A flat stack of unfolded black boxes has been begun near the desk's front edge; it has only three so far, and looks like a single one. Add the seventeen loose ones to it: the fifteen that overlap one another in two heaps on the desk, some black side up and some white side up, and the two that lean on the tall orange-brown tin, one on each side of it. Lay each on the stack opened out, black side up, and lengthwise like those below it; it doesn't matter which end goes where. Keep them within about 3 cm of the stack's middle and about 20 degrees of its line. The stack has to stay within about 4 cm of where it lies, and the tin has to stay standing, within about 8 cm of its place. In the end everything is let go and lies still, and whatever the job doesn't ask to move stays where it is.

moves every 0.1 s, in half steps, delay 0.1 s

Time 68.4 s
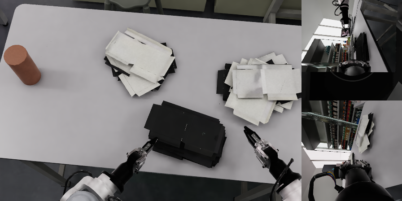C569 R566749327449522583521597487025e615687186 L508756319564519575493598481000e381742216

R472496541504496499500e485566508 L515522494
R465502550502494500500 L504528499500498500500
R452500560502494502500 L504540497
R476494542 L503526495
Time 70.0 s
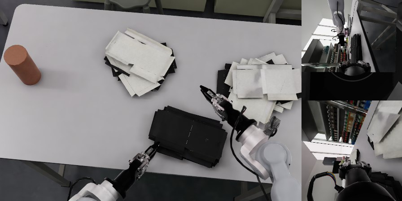C569 R536752361437520575522597493025e599725215 L504763316564520575492598481029e380741214

R473506538500496500500 L479486493500500500494
R464514546502494500500 L474474492500500500494
R454514557502492500500 L468468491
R475510536 L481480495
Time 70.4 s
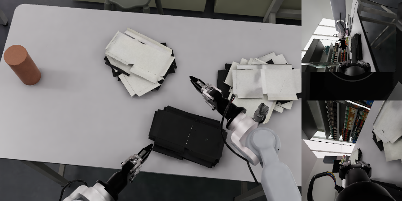C569 R528754370433519572522597495025e595727225 L500760314564520575492598481025e374737212

R477512538500496500500e491494548 L471474508
R468526543500492498500e483492561 L455464521
R455530553500490498500 L443452527
R477518536 L466468517
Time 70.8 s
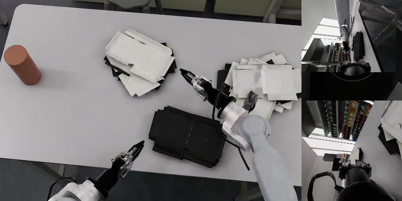C569 R522757376430519569523597496025e591728234 L493755316564520575492598480024e369732212

R494528517 L460480518500502500500
R501542508502498500500e499490520 L447486524
R495556505e496490525 L428482535502502502500
R503540506 L455488521
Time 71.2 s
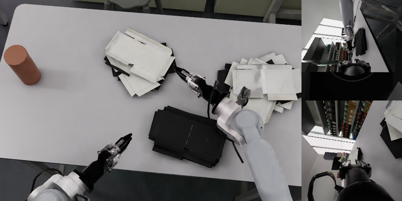C569 R519764380428518567522597498025e588728241 L483750321565520573493598480024e362724214

R503516504 L451492524
L445490526
Re511484508 L428488535501500504500
Re514480510 L453492523
